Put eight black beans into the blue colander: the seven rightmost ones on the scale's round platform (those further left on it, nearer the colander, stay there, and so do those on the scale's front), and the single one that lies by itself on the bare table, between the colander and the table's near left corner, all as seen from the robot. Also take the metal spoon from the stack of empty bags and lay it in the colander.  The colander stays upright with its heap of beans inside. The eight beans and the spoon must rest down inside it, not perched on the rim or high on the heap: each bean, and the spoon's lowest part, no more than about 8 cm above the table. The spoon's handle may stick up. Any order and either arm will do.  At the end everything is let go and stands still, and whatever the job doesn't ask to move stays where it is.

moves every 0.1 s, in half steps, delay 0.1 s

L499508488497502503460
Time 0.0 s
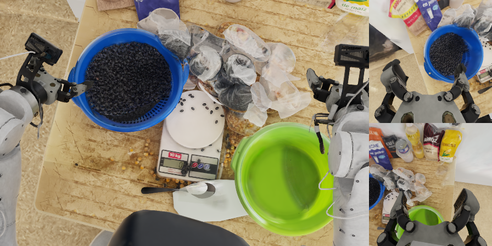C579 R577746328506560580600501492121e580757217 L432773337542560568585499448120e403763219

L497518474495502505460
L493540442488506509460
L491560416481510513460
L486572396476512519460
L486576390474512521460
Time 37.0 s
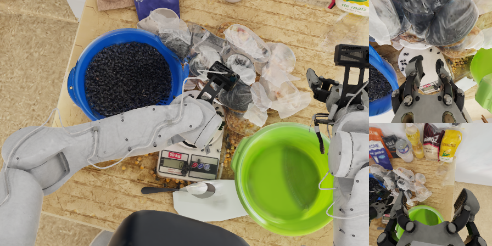C579 R577746328506560580600501492121e580757217 L514805318519594528583500444027e428739277

L511520518500500500495
L514524521
L510522516
L509520510
L506514507
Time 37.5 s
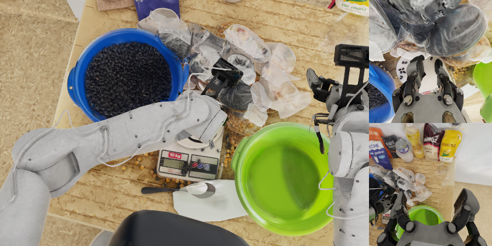C579 R577746328506560580600501492121e580757217 L517809321519594529583500444024e431740276

L503510503
L502504501500500500476
L500502500500500500476
L500500500500500500487
L500500500500500500495
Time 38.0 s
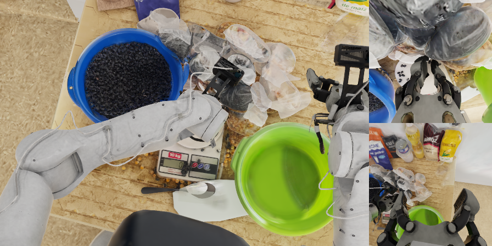C579 R577746328506560580600501492121e580757217 L517810322519594529583500444005e432740276

L500500500500500500495
L500500500500500500495
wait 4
L495484495
L489468490
L469432491
L449404494502504500495
L422398518501508498495
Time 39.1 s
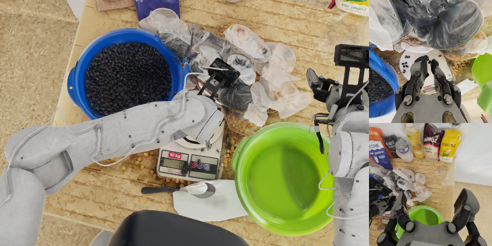C579 R577746328506560580600501492121e580757217 L511800319519594528582500443005e423737278

L404406535501510498495
L382454547504510499495
L378494546504512499495
L381550536500510500495
L395578533498508500495
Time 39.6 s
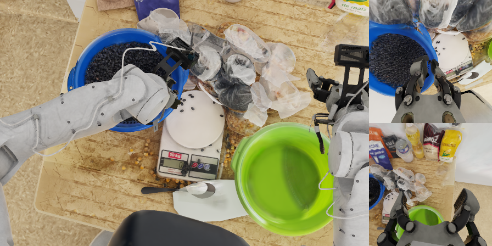C579 R577746328506560580600501492121e580757217 L484792329524593527575500434005e401730277

L415584522496506501495
L429572520499504502495
L454546514
L469532508500502500495
L486514503
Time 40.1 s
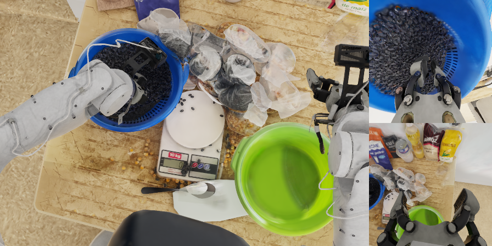C579 R577746328506560580600501492121e580757217 L470807333525594525572500431005e393732272

L492506502
hold
hold
hold
hold
L500500500500500500522
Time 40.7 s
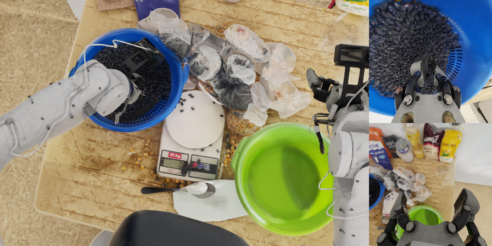C579 R577746328506560580600501492121e580757217 L469808333524594525572500431007e392732271

L500500500500500500522
L500500500500500500517
hold
hold
hold
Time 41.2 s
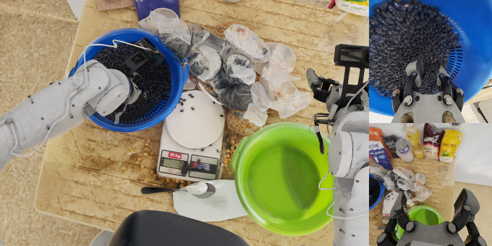C579 R577746328506560580600501492121e580757217 L469808333524594525572500431025e393732272

hold
L508488498
L516474496500498500500
L541440492500494500500
L559414487502492500500
L589406484503494497500
L602414478501492498500
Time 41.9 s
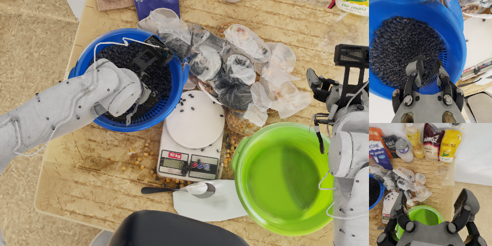C579 R577746328506560580600501492121e580757217 L479795330522594526576500435025e399731275

L621446471501492498500
L628476469502494500500
L615524466500494500500
L602552472500492500500
L565572479499492502500
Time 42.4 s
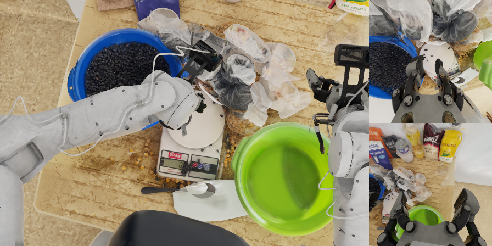C579 R577746328506560580600501492121e580757217 L509794323521594528581500442025e419733280

L539574484499494502500
L515556492
L510538491
L504516499
L500508498
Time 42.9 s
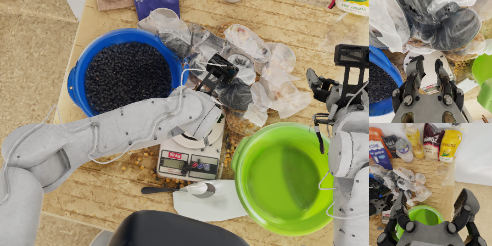C579 R577746328506560580600501492121e580757217 L513803321519594528583500444025e427737278

hold
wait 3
L503508505500498500494
L507514511500498500494
L512522515
L513524519
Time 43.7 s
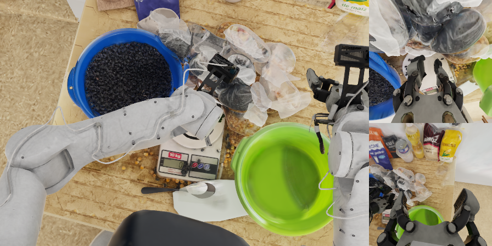C579 R577746328506560580600501492121e580757217 L515806323519594529583500444020e429738277

L512522515
L509520512
L506514507
L503508503
L501502504500500498480
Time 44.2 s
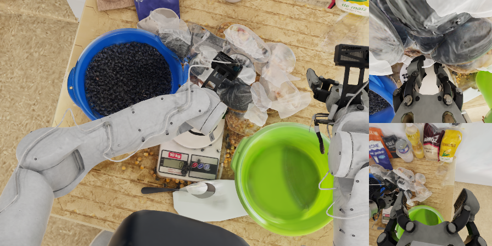C579 R577746328506560580600501492121e580757217 L517810325519594528583500444015e433739277

L501502504500500498480
L499502502500500500490
hold
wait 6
L495484495
L491468490
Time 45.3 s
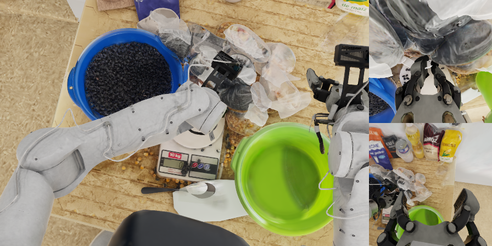C579 R577746328506560580600501492121e580757217 L516810325519594528583500444005e431738277

L474430486
L457400484
L426396502503508497496
L406404518503514497496
L381452528504512499496
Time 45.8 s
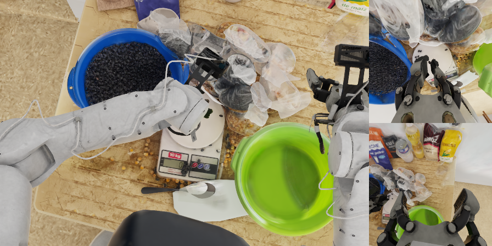C579 R577746328506560580600501492121e580757217 L501791323520595526580499440005e415733279

L377492527504512499496
L383550518500510500496
L397578516500510500496
L417582507498508500496
L428570508498506500496
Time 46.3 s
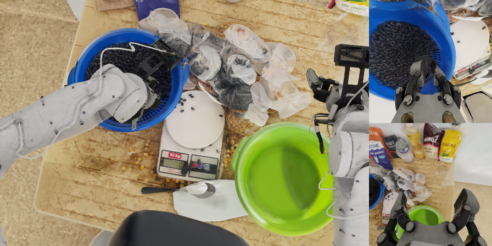C579 R577746328506560580600501492121e580757217 L474801329523594525574500432005e394731273

L456546505
L470530504
L490512501
L496504499
hold
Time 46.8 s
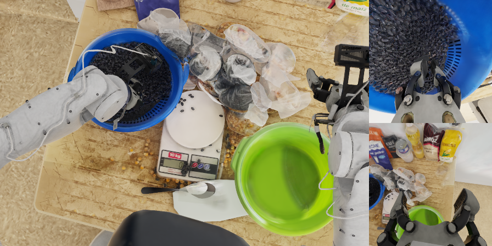C579 R577746328506560580600501492121e580757217 L468808330523594525573500431005e390732270

hold
L502500500502502500521
L502500500502502500521
L500500498500500500517
hold
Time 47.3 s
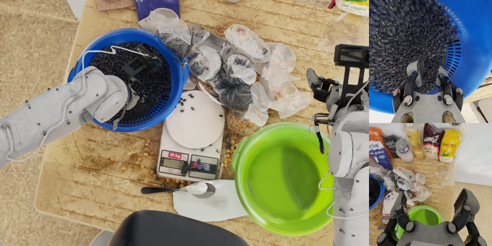C579 R577746328506560580600501492121e580757217 L468808329524594525572500431024e390732270

hold
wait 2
L510486498
L519474495500496500500
L545440491501492498500
L566412485501490498500
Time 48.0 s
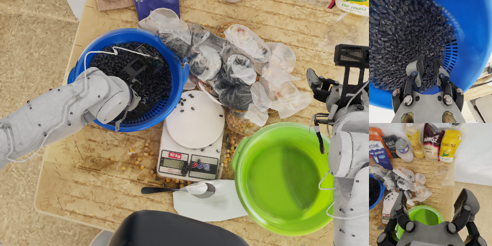C579 R577746328506560580600501492121e580757217 L470804327522594525575500434024e393731272

L594404478501488498500
L607408475503486497500
L623454464503488497500
L628500461502490500500
L619544457
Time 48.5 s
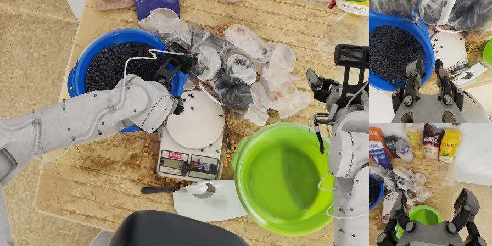C579 R577746328506560580600501492121e580757217 L496790320519594529583500444024e408732278

L607560465
L584562472
L567558472
L544538485
L528526489
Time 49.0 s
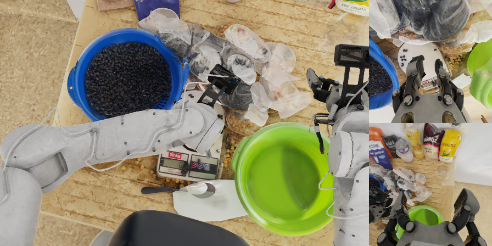C579 R577746328506560580600501492121e580757217 L516802313519594528583500444024e427738278

L512512497
L505504497
hold
hold
L505508505500500500490
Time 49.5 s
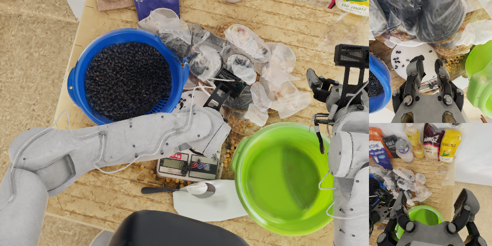C579 R577746328506560580600501492121e580757217 L518803313519594528583500445024e430739277

L509514510500500500490
L512522514500500500493
L515526517
L512524514
L509520510
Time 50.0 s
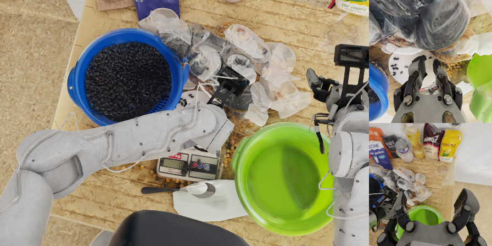C579 R577746328506560580600501492121e580757217 L520809316519594529583500444016e433740276

L506514507
L505508503
L502504501500500498484
L502502501500500498484
L500500500500500500493
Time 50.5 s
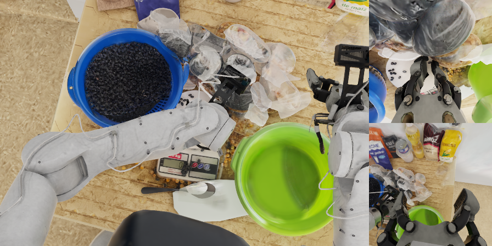C579 R577746328506560580600501492121e580757217 L521810317520594529583500444006e433740275

L500500500500500500495
L500500500500500500495
L500500500500500500495
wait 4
L493482498
L486466495
L458432505
L435408511502504500495
L406406528502508500495
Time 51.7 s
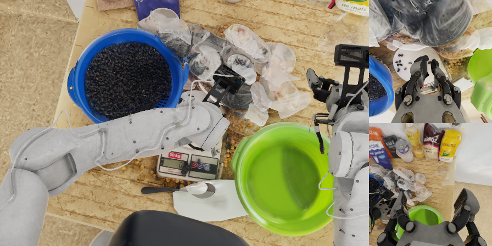C579 R577746328506560580600501492121e580757217 L513800316519594528583500444006e425737277

L392414538501510498495
L374446547502510500495
L368470548504510499495
L380528541502510500495
L395574533500510500495
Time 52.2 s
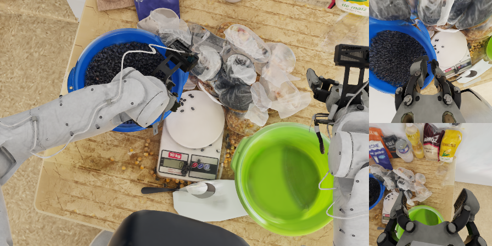C579 R577746328506560580600501492121e580757217 L484790327523593527576500435006e401730277

L418592519496508501495
L432584517498504500495
L459558510498504500495
L470540504
L488516503
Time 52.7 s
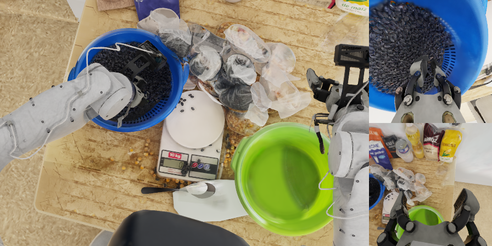C579 R577746328506560580600501492121e580757217 L470807331524594525572499431006e392732271

L494506501
hold
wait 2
L500500500500500500514
L500500500500500500514
L500500500500500500511
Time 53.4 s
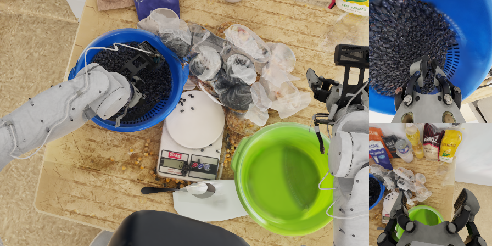C579 R577746328506560580600501492121e580757217 L469808331524594524572499431016e392732271

hold
hold
hold
hold
L499488490502504500500
L499476482502510500500
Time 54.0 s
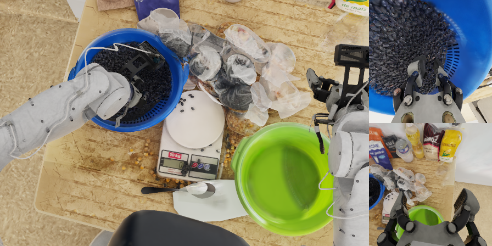C579 R577746328506560580600501492121e580757217 L469807330524594525572500430018e390731270

L502446458500520500500
L504420441500528500500
L511410421502534500500
L515416405502536500500
L522446385502538500500
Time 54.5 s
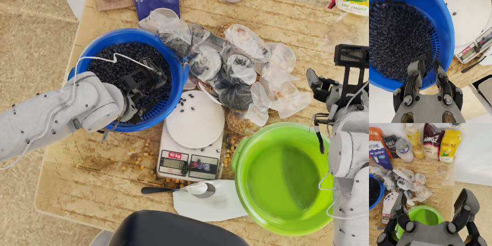C579 R577746328506560580600501492121e580757217 L470791313529594517553499415018e383726268

L527472378501538498500
L528512369500540500500
L529536371498538500500
L532562382498536500500
L533576397498536500500
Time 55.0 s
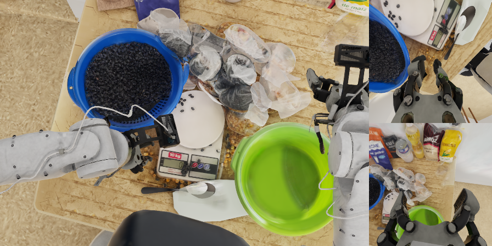C579 R577746328506560580600501492121e580757217 L478793285534594509523502403018e380726265

L527572413496530501500
L520562431496524501500e517540485
L512542458498516500500e511530487
L509526469498510499500
L505510488
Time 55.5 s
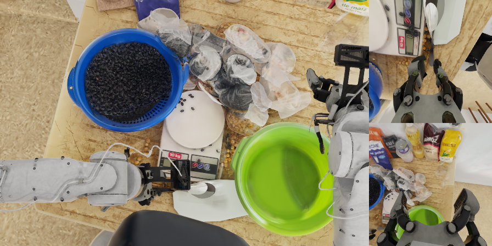C579 R577746328506560580600501492121e580757217 L482806271535594502503500400018e383733263

L502506493
hold
hold
hold
L510508498
L518516497
